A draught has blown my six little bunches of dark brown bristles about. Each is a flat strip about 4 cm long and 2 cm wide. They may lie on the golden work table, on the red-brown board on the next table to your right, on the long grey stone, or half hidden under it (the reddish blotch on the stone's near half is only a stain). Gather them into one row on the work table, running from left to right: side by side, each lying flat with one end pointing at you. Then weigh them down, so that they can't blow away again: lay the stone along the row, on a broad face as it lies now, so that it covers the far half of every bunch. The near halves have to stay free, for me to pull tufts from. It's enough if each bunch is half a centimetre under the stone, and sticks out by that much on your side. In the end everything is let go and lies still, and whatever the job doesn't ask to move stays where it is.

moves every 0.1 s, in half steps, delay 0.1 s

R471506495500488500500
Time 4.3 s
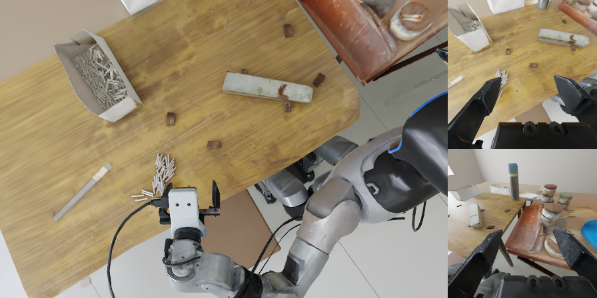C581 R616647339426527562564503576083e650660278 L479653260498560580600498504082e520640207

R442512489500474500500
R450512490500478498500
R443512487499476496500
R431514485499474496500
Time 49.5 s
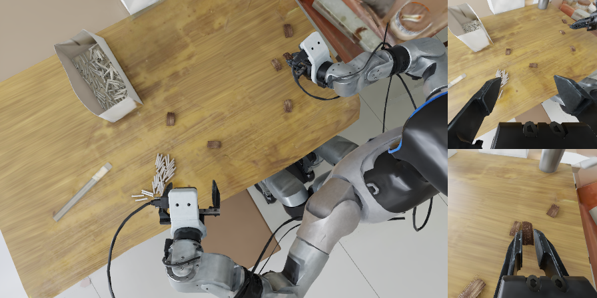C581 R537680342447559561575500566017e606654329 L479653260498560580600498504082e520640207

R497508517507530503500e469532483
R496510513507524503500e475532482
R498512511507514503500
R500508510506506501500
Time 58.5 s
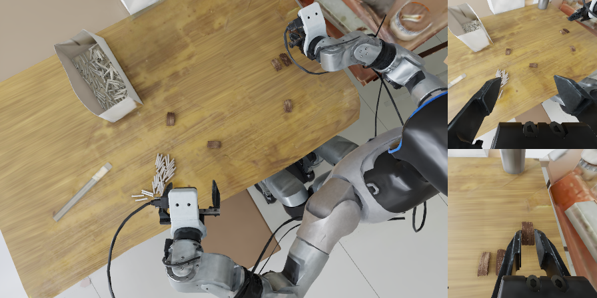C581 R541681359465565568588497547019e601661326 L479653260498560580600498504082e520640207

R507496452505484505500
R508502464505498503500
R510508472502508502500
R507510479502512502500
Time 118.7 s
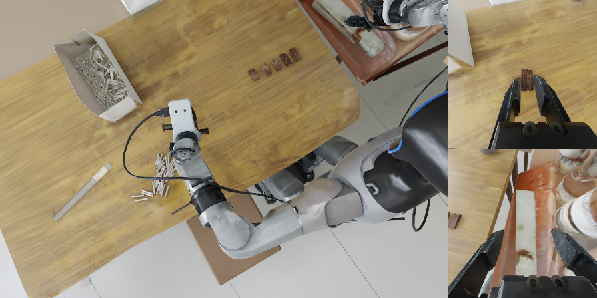C581 R581675373456574550574499567076e632645324 L472682309486558580599501516018e500637235

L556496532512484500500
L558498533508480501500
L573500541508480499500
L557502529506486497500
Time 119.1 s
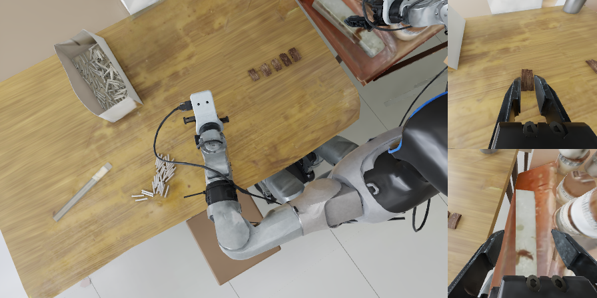C581 R581675373456574550574499567076e632645324 L482681316477553582596501527018e500639235

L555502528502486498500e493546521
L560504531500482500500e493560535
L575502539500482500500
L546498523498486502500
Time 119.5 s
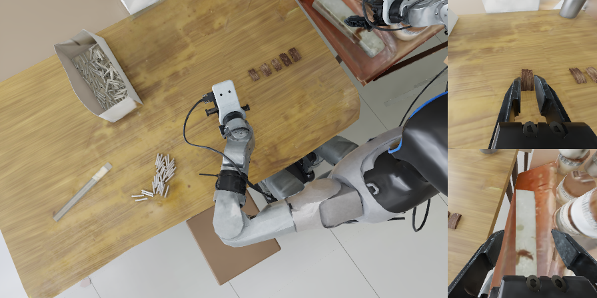C581 R581675373456574550574499567076e632645324 L493682322469552580593499536018e499647240

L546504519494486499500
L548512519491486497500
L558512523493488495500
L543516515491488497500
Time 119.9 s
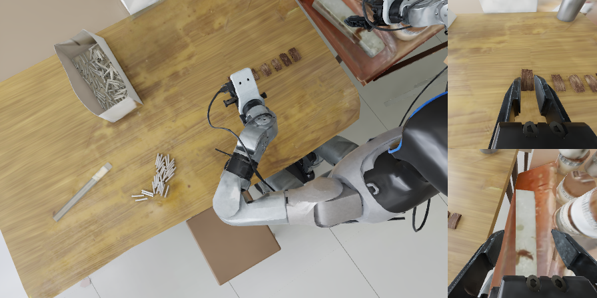C581 R581675373456574550574499567076e632645324 L502682327462553576590500544018e499654250

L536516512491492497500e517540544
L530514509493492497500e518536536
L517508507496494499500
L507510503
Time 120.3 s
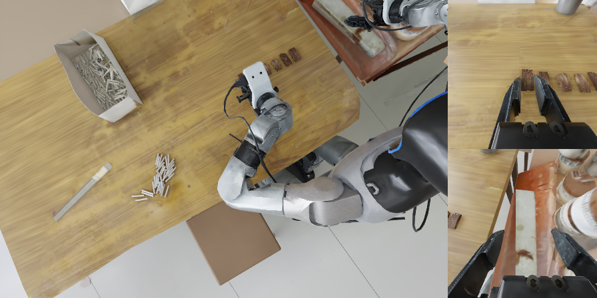C581 R581675373456574550574499567076e632645324 L508684329459557572587500549018e502660257

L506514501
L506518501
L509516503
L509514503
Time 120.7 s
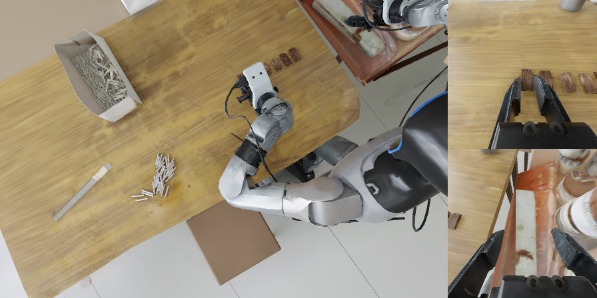C581 R581675373456574550574499567076e632645324 L508686329458557570586502551018e503662258

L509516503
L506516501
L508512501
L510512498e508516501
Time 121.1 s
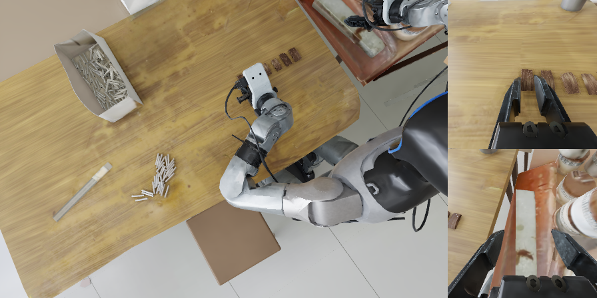C581 R581675373456574550574499567076e632645324 L508687330457556571586501551018e503663257

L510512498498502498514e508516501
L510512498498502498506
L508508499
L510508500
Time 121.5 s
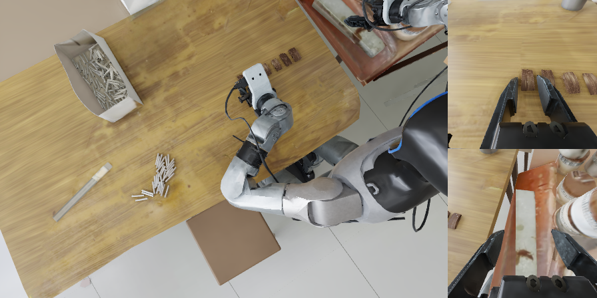C581 R581675373456574550574499567076e632645324 L508687330457556571586501551026e504664257

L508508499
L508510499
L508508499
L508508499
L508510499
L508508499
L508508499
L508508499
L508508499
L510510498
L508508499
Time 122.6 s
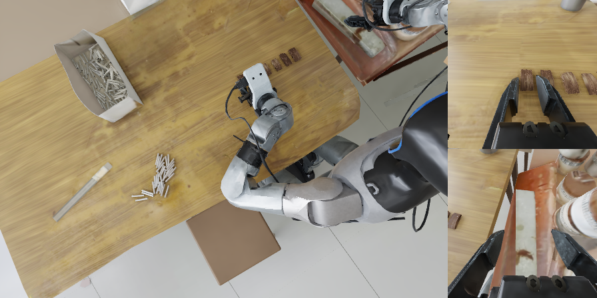C581 R581675372456574550574499567076e632645324 L508687330457556571586501551025e504664257

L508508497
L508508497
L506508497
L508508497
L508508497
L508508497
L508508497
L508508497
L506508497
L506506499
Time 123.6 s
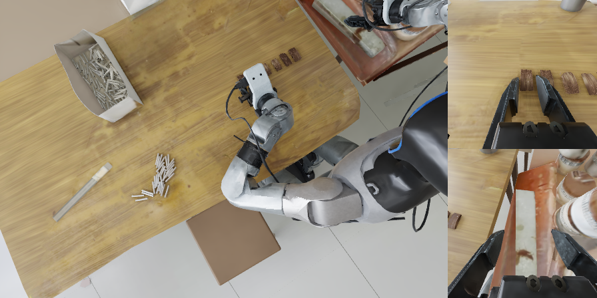C581 R581675372456574550574499567076e632645323 L508687330457555571586501551025e504664257

R500522500498498500500 L504506499
R500544500 L504506499
R498558502 L504506499
R499556504 L504506499
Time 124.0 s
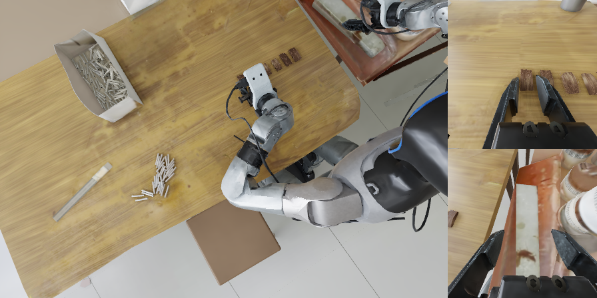C581 R581680372455575548574501568076e632647323 L508687330457555571586501551025e504664257

R499546504 L506506499
R499540504 L504506499
R498522502502500500460 L504506499
R500510502500500500460 L504506499
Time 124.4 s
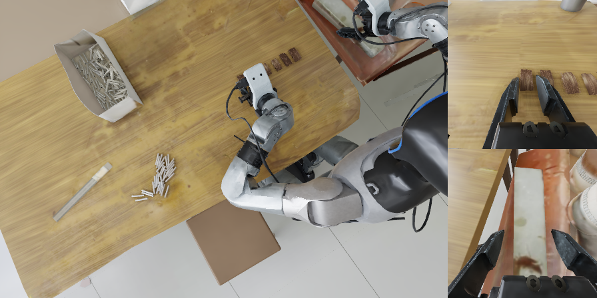C581 R580688372455575548574501568069e633651322 L508687330457555571586501551025e504664257

R502504502500500500460 L504506499
R500504498500500500460 L504506499
R500504498500500500460 L504506499
R500504498500500500460 L504506499
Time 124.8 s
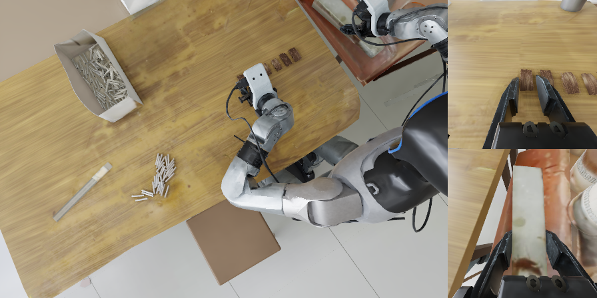C581 R580689372455575549574501568045e632651322 L508687330457555571586501551025e504664257

R500494498 L504506499
R500486498 L504506499
R500468498 L504506499
R500450500 L504506499
R497428505 L504506499
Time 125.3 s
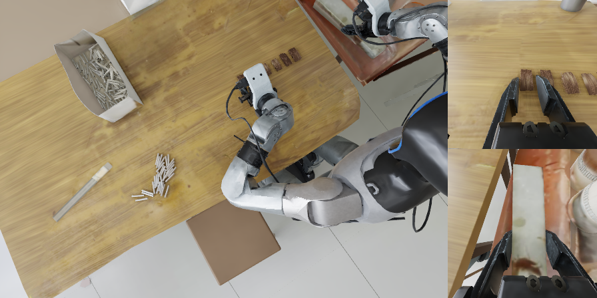C581 R582688371457577547574500568045e632650322 L508687330457555571586501551025e504664257

R491412509507500507490 L504506499
R488424514509500509490 L504506499
R490450512507500509490 L504506499
R491472509505500507490 L504506499
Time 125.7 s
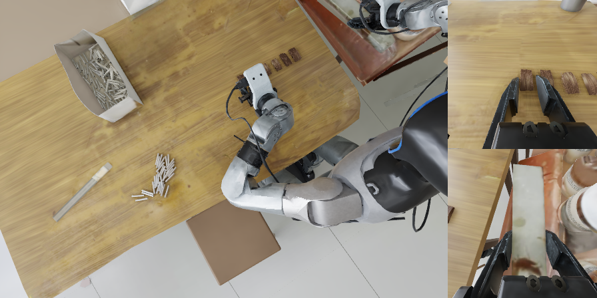C581 R582680371458578546573500568045e632646323 L508687330457555571586501551025e504664257

R492472511507502507490 L504506499
R490470514509502509490 L504506499
R488470512509500509490 L504506499
R488470514509500509490 L504506499
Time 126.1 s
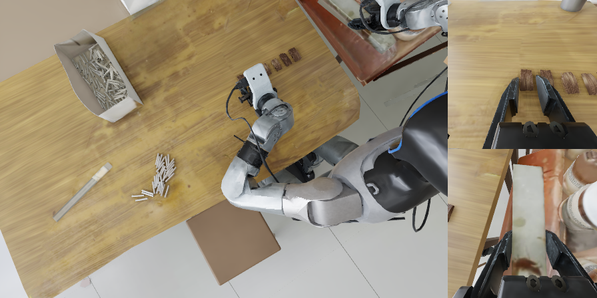C581 R582680371458579545573500568045e632646324 L508687330457555571586501551025e504664257

R488470514509500509490 L504506499
R472462504509490509490 L504490499
R455456497509478509490 L504474499
R435456486509466509490 L494456489502514502500
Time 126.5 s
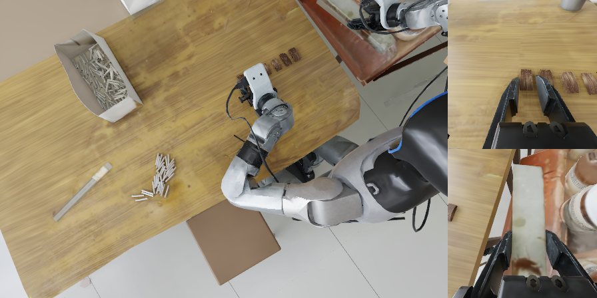C581 R580679370456579543571502570045e631646324 L509687330458557571586501550025e503663257

R428462481509460507490 L479436483511524504500
R423470476509456505490 L468434477517534505540
R423472476509456505490 L474444478516542501540
R424474478509456507490 L472450476514546500537
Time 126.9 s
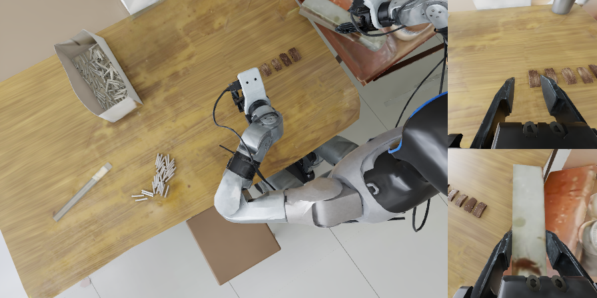C581 R569676364446578530552503585045e627643327 L505682325469556577593502537048e500655248

R424472478509456507490 L469444481512546502519e505440430
R422472478509456509490 L464446479508544501507e508444448
R422472478509456509490 L458448480504542501500
R421474476507456509490 L454450479499540504500
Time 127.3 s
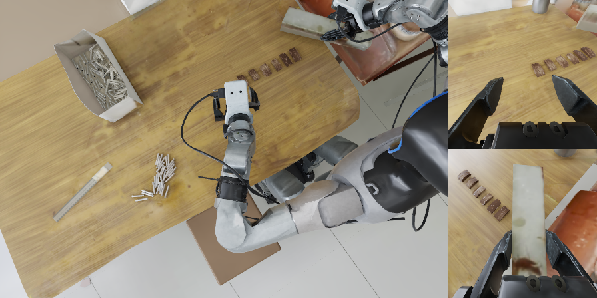C581 R558676358439578515528504596045e620642330 L501678318494556583600497509076e500645236

R421474476507454509490 L456456477495540505500
R421474476507454509490 L458466476491534506500
R423476476509454507490 L460472476489528508500
R423476476509454507490 L464480479489522508500
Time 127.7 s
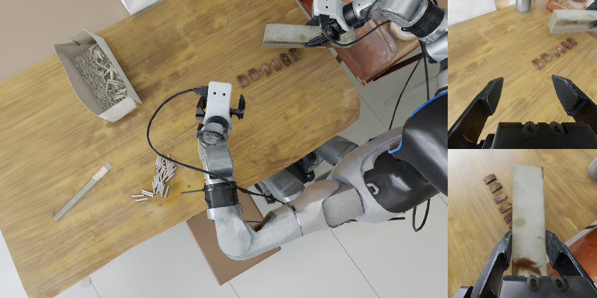C581 R545676352436577497502505600045e611640332 L495672314515560579599497484076e500639234

R423476474507454509490 L469486483489518508500
R425476475507454509490 L476488492495508507500
R427478475507456509490 L481490497
R434478480509460507490 L488488500
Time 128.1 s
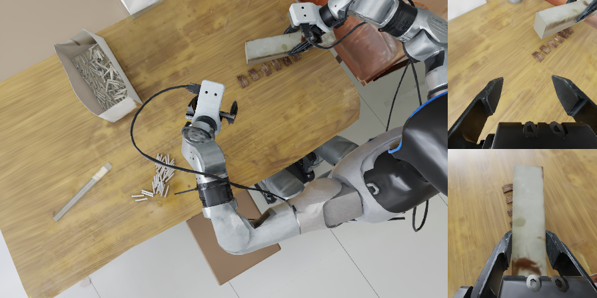C581 R533676347438576480475505597045e599640332 L492672311522565573596497474076e500639236

R441480483507464507490 L488484502505498503500
R454482489507470507490 L488484504505498503500
R462486492507476507490 L488482504505498503500
R478496499507486507490 L489482506505498505500
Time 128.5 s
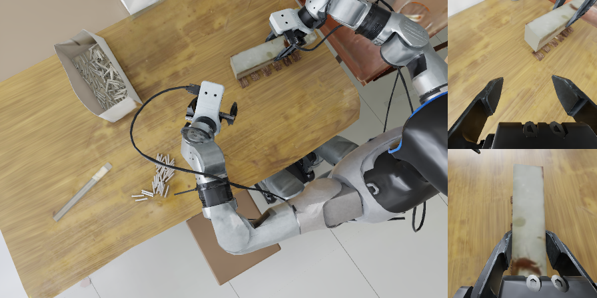C581 R524677343443576468457505590045e587639329 L492672311522566572596497474076e500639236

R486502502507492507490 L489482506507498505500
R490496502507494505490 L489482506507498505500
R490498500507494505490 L491482506507498505500
R488498498505494505490 L491482506507498505500
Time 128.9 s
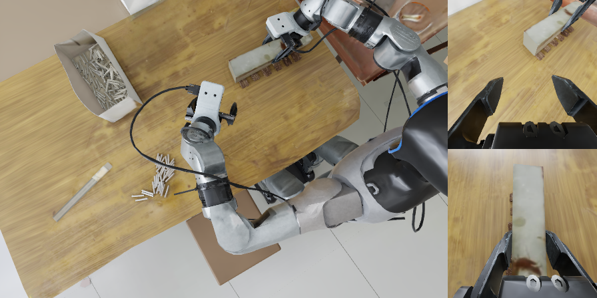C581 R523680343444576467454504589045e585641328 L492672311522566572596496473076e500639236

R489498498505496505490 L491482506507498505500
R490492500505496505490 L489480506507498505500
R489488498505496505490 L489478506507498505500
R488488500505496507490 L491478506507498505500
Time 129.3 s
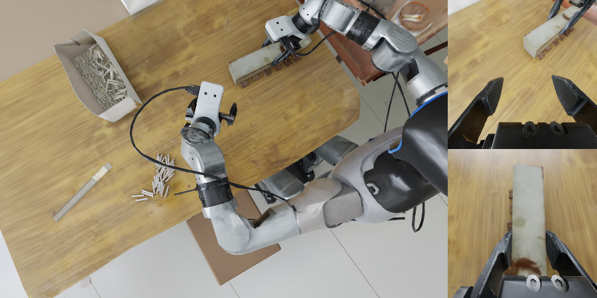C581 R523683343444576467454504588045e584642328 L492673311522566572596497474076e500639236

R488492498505496505490 L491480506507498505500
R488498498505496505490 L491478506507498505500
R489498498505496505490 L491478506507498503500
R491496497505496503490 L491478506507498503500
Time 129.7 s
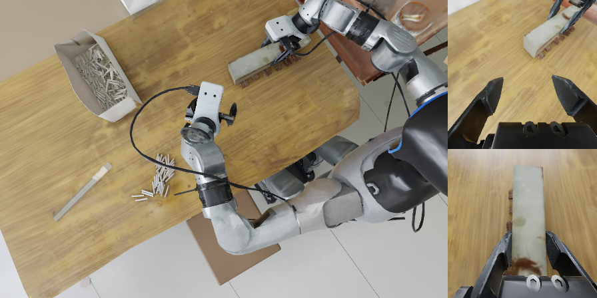C581 R523683343443575467453503588045e584643328 L492673310522566572596497474076e500639236

R491496497 L491478506507498505500
R491496497504498501529 L491478507507498505500
R491496497504498501529 L491478507507498505500
R493496497504496501524 L491478507507498503500
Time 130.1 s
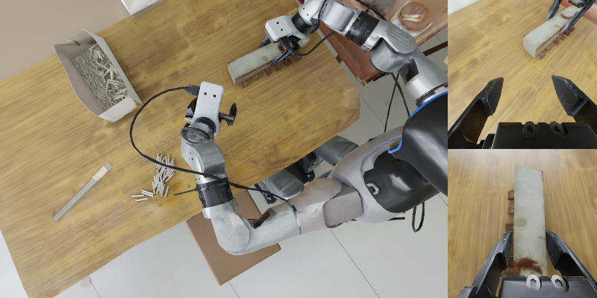C581 R522683343442575468453501588058e584643328 L492673310522567571596497474076e500639236

R497498496502496500505 L491480507507500503500
R497498496 L493480507507500505500
R497498496 L491480506507498505500
R497498496 L491480506507498505500
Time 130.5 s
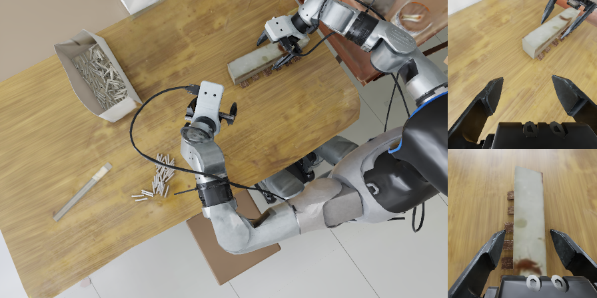C581 R522683343442574468452501588072e584643327 L492672311522566572596496474076e500639236

R495498497 L491480506507498505500
R495496497 L491480506507498505500
R498496498 L491480506507498505500
R498496498 L491480506507500505500
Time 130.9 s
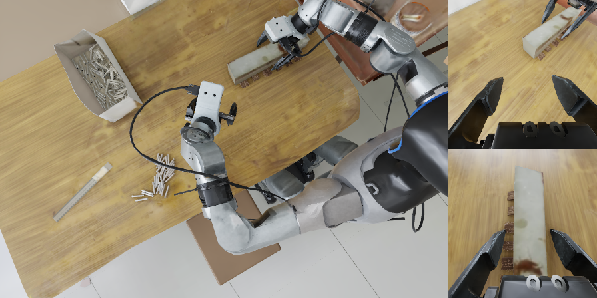C581 R522683343442574467452501588072e583643327 L492673311522566571597496474076e500639236

R498496498 L491480506507500505500
R498496498 L491480506507498505500
R498496498 L491480506507498505500
R498496498 L491480506507498505500
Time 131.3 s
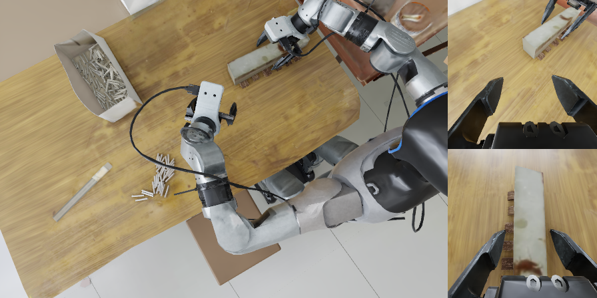C581 R522683343442574467452501588072e583643327 L492673311522566572596497474076e500639236

R498496498 L491478506507498505500
R498496498 L491480506507498505500
L491480506507498503500
L493478505507500503500
L491478506507500505500
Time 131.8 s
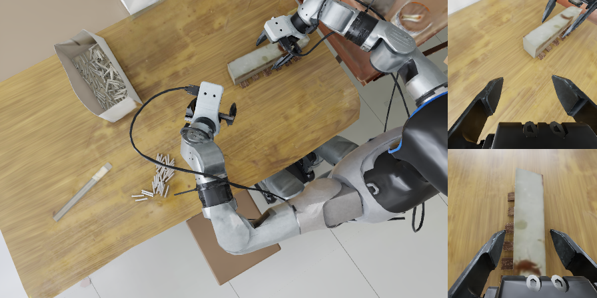C581 R522682343442575468452500588072e583642327 L492673310522566572597497474076e500639236

L491478507507498505500
L491478507507498505500
L491478507507498505500
L491480506507498505500
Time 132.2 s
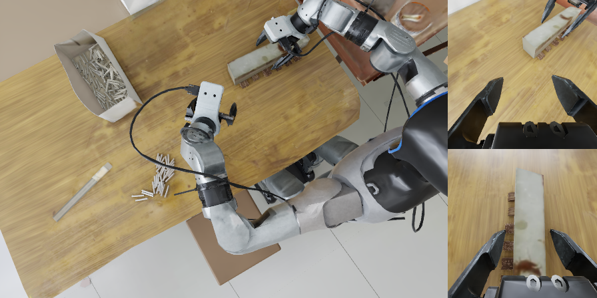C581 R522682343442575468451500587072e583642327 L492673310522566571596496474076e500639236

L491480506507498505500
L491480507507498505500
L493478507507500505500
L493478507507500505500
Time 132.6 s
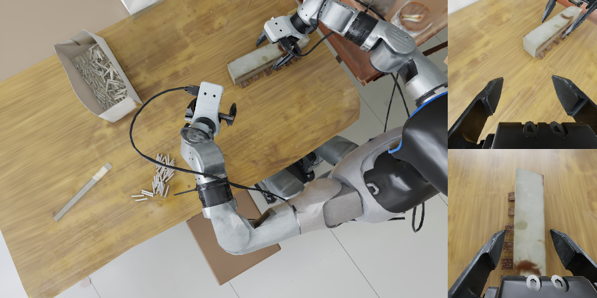C581 R522682343442575468451500587072e583642327 L492673310521567571597497474076e500639236

L493480507507500503500
L491480507507498503500
L491480506507498505500
L491480506507498505500
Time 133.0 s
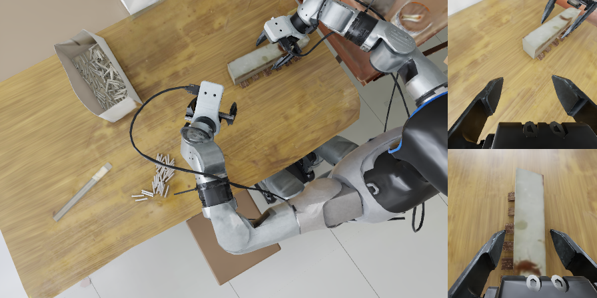C581 R522682343442575468451500587072e583642327 L492672311522566572596496474076e500639236

L491480506507498505500
L491480507507498505500
L491480507507498505500
R500480500 L493480505507500505500
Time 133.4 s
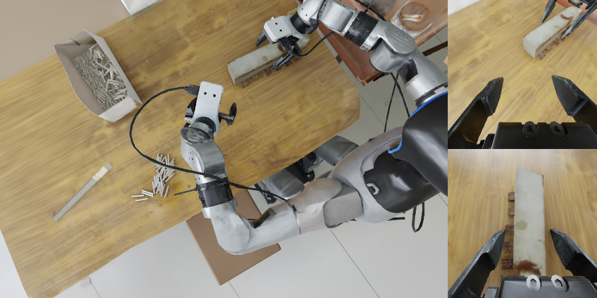C581 R522682343442575468451500587072e583642327 L492673311521567572597497474076e500639236

R500460500 L493480505507500503500
R502442498 L493480505507500503500
R502434498 L491480506507498505500
R526436500494508503500 L491480507507498505500
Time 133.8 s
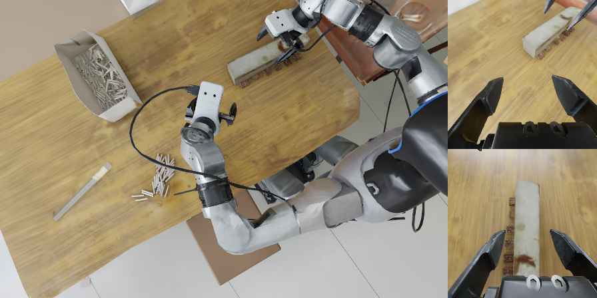C581 R522675343443576469451499587072e585638328 L492673311522566571596496474076e500639236

R551444504494516503500 L491480507507498505500
R569460503494520503500 L491480506507498505500
R568476493494518503500 L491480506507498505500
R560484495495516505500 L491480507507498505500
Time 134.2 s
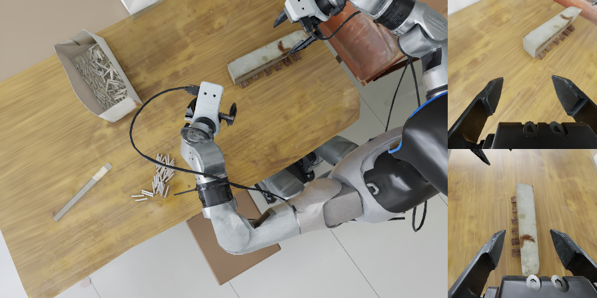C581 R532666346439575474460499592072e597634332 L492673310522567571597497474076e500639236

R562486496495516505500 L493478507507500505500
R563486500495516505500 L493478507507500503500
R557486501497516505500 L493478507507500503500
R545488501497512507500 L493480505507498503500
